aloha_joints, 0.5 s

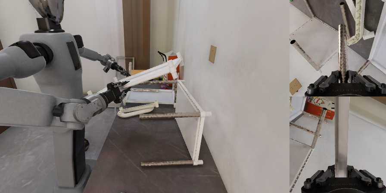R joints -128 4 65 121 -52 15 38, 400 -149 389, 48 88 7, -39 14 91, 21. L joints 152 -47 -89 -112 85 -24 -40, 317 426 253, 80 -51 -33, 15 69 -71, 21. Camera 514 -856 646, -5 91 -41, 100 6 0
[2.649, -0.816, -1.548, -1.948, 1.486, -0.413, -0.706, 0.21, -2.238, 0.067, 1.129, 2.110, -0.899, 0.270, 0.657, 0.21]

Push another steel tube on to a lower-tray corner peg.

[2.691, -0.867, -1.716, -2.029, 1.971, -0.274, -0.922, 0.00, -2.238, 0.067, 1.129, 2.110, -0.899, 0.270, 0.657, 0.00]
